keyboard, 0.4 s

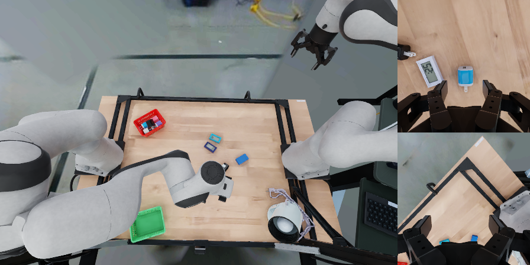R 414 532 547, 0 100 0, 70 0 -72, 85. L 48 853 113, 0 100 0, -32 0 -95, 54. Camera 930, 2 91 41, 100 -2 0

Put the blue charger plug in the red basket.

L> a1 f18
